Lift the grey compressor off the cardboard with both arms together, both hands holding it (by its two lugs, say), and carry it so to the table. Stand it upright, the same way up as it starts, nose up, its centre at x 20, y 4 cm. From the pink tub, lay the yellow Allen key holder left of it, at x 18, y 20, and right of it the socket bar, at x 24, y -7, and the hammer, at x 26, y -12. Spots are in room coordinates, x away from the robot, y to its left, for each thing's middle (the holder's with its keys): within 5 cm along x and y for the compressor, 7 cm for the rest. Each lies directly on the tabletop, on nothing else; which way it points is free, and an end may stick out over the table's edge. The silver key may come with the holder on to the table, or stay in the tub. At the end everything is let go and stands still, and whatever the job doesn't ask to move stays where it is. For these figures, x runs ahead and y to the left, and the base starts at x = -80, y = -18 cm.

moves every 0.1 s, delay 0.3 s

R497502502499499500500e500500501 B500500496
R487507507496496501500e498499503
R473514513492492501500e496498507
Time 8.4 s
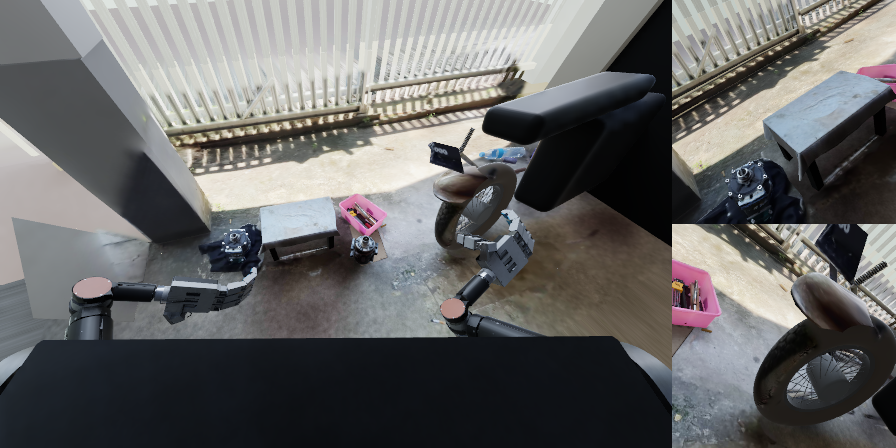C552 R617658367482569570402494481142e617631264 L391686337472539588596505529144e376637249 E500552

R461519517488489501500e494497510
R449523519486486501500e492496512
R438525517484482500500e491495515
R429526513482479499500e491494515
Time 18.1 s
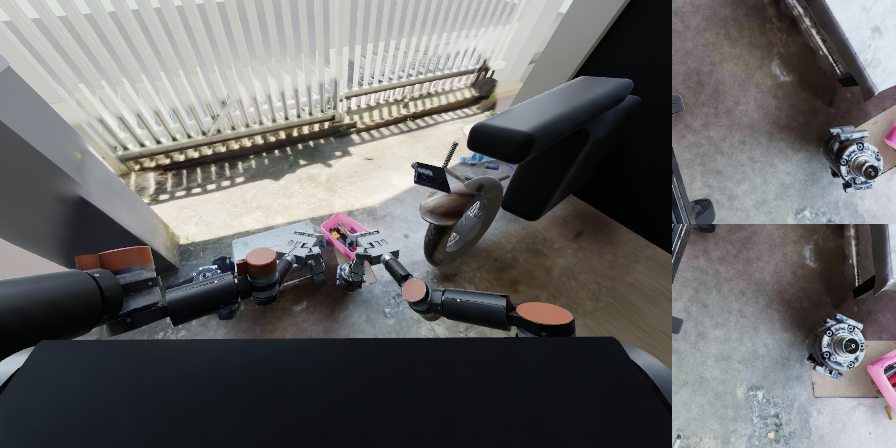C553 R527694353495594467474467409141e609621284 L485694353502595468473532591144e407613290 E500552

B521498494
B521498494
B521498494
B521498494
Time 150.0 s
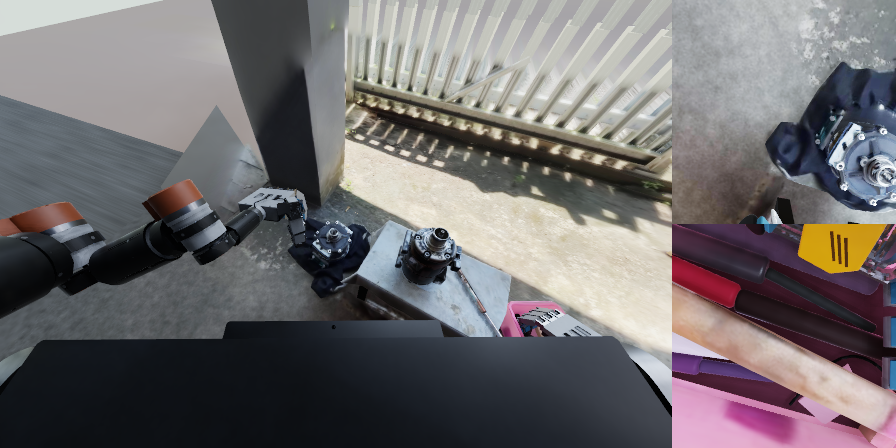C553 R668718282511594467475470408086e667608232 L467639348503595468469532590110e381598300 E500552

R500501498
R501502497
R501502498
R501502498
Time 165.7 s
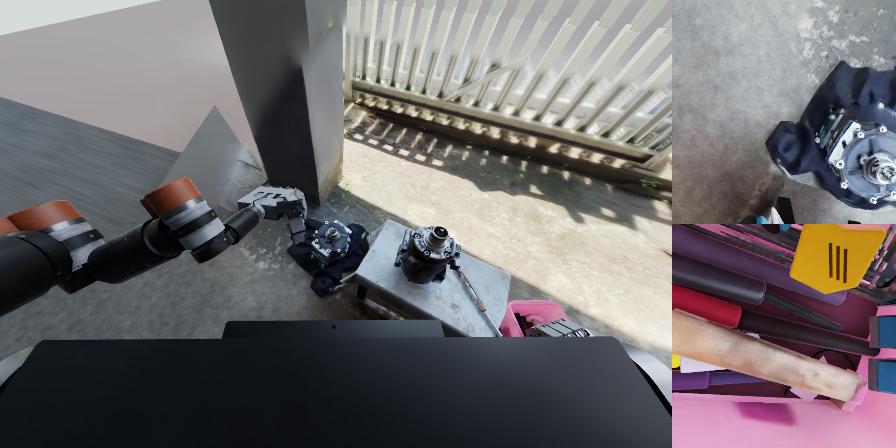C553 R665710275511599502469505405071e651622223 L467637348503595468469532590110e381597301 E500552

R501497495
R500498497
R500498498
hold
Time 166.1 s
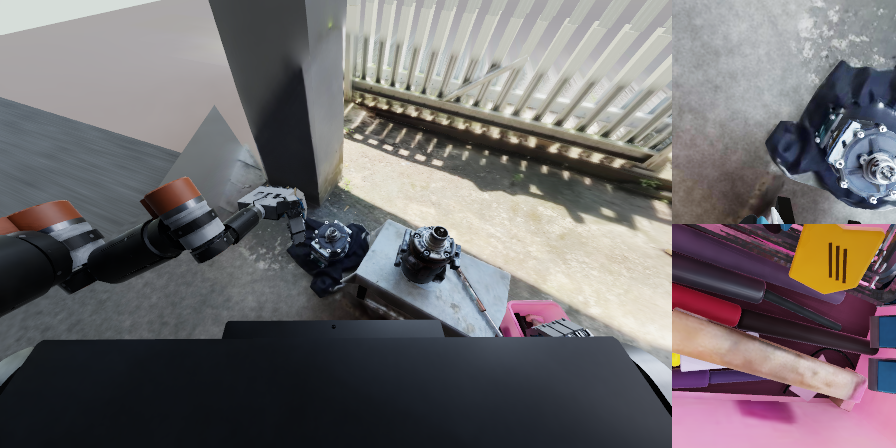C553 R665709275512599502469506405070e653620222 L467637348503595468469532590110e381597301 E500552

hold
hold
hold
hold
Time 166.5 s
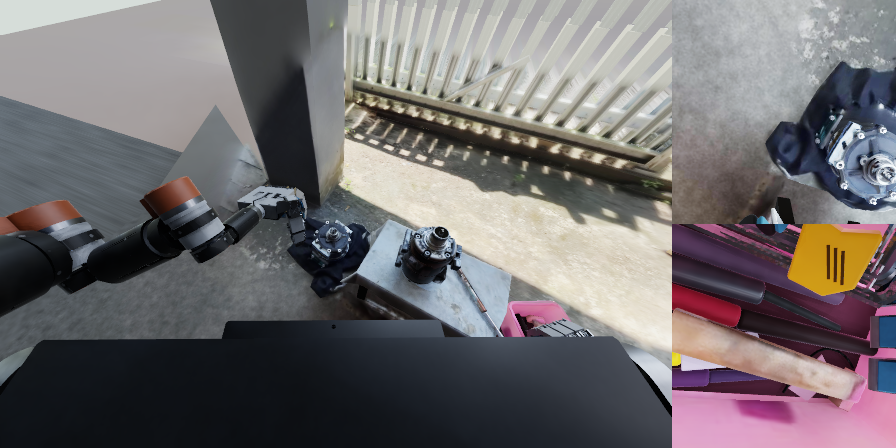C553 R665709274512599502469505405071e657617220 L467637348503595468469532590110e381597301 E500552

hold
hold
R500500499
R500499498
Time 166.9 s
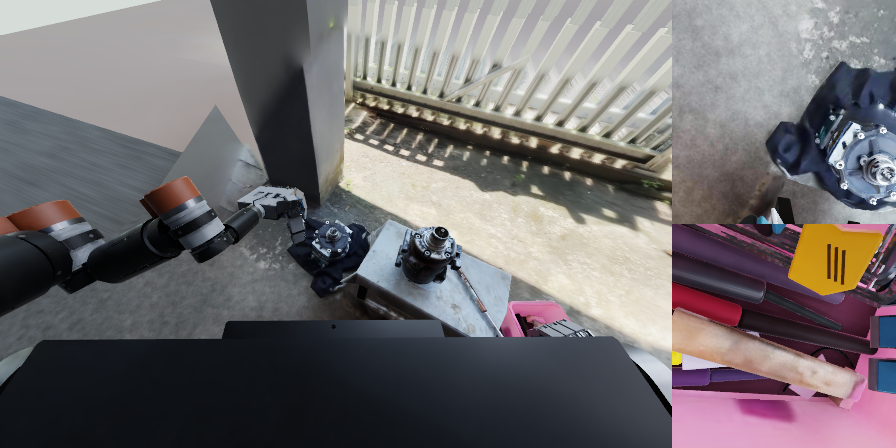C553 R665708274512599502469506405072e657616219 L467637348503595468469532590110e381597301 E500552

R500497497499500501500
R500496496
R501496496499500500500
R500496496498500501500
R500496495
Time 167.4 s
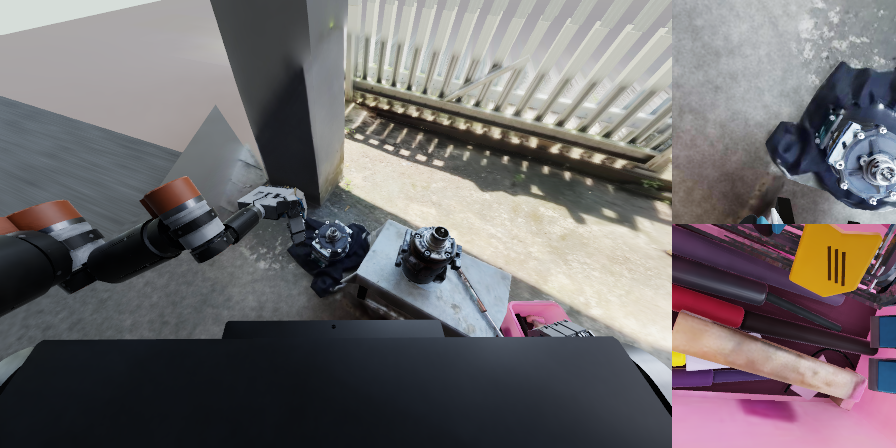C553 R665707273512599501469505405072e659614218 L467637348503595468469532590110e381597301 E500552

R500496495
R499497495499501500500
R500497495
R500496495499500501500
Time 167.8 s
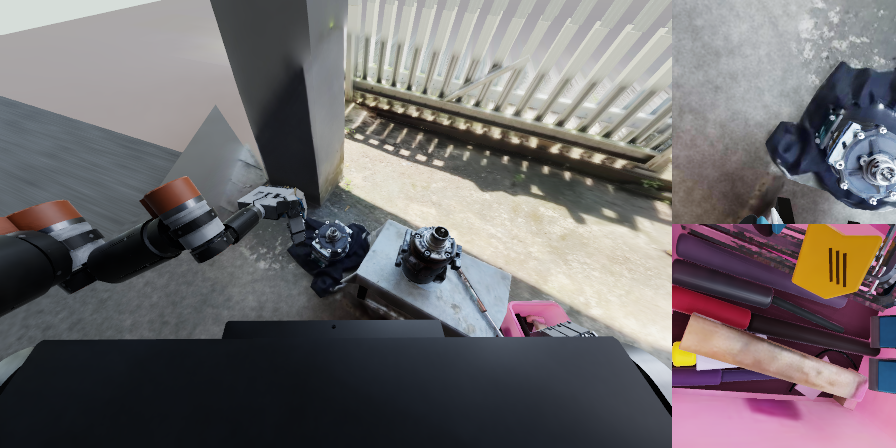C553 R665705271511599500469503405072e662610216 L467637348503595468469532590110e381597301 E500552

R500497495
R500498496
R499499497499500501500
hold
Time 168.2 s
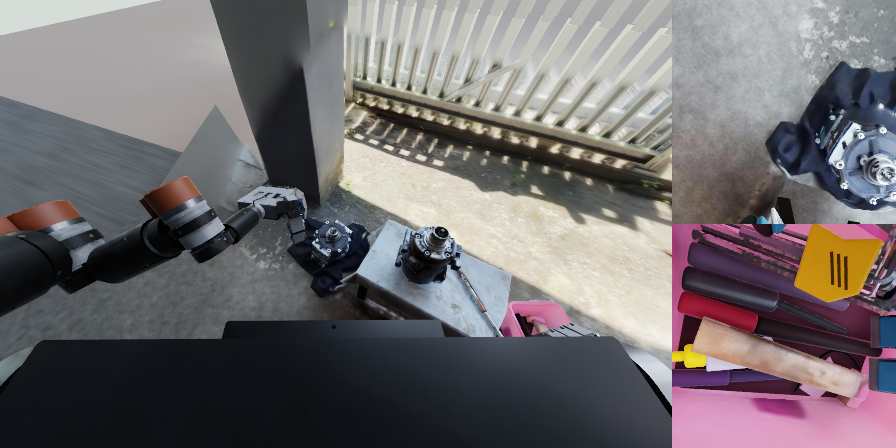C553 R665704269510599498468502405073e665607215 L467637348503595468469532590110e381597301 E500552

hold
hold
hold
R500500499499500499500
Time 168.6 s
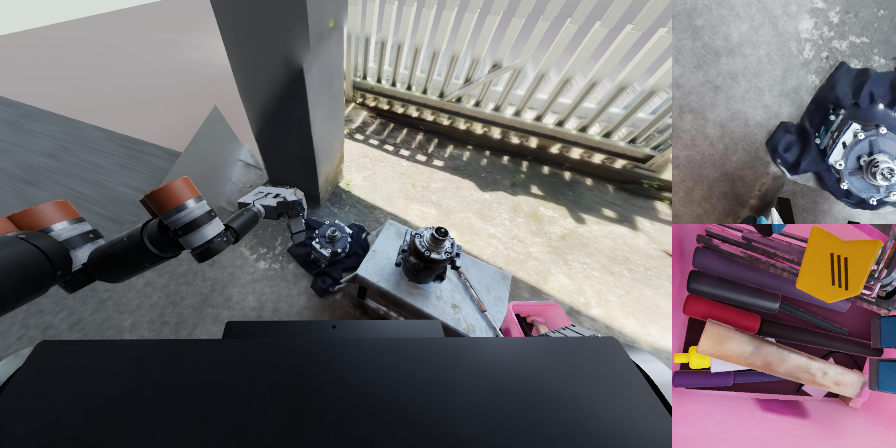C553 R665703268509600498468501405073e666605214 L467637348503595468469532590110e381597301 E500552

R500499499498500498500
R500498500497499497500
R500498500496499497500
R500497499496499497496
R500497499496499496500
R500498500496498496500
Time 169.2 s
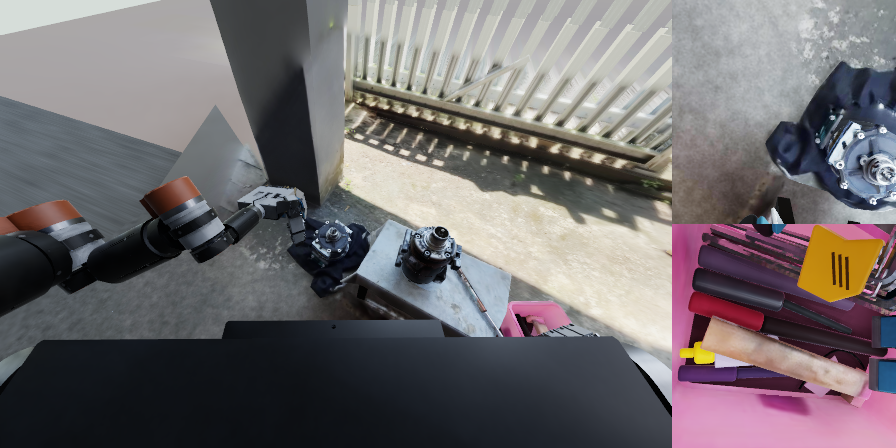C553 R665703268513599494469498405073e669601214 L467637348503595468469532590110e381597301 E500552

R500498500496497497500
R500499500496498497500
R500499500496498496500
R500499500496497496494
